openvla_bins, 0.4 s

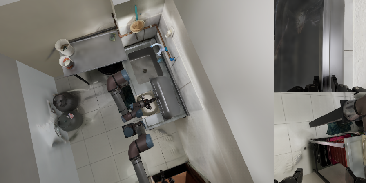R 240 812 1312, -7 -25 97, -15 -96 -25, 77. L 228 80 1488, 94 -30 17, 11 -23 -97, 24. Camera 1784, 0 -18 -98

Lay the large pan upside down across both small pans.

128 128 128 128 128 128 223 114 135 137 126 122 128 0
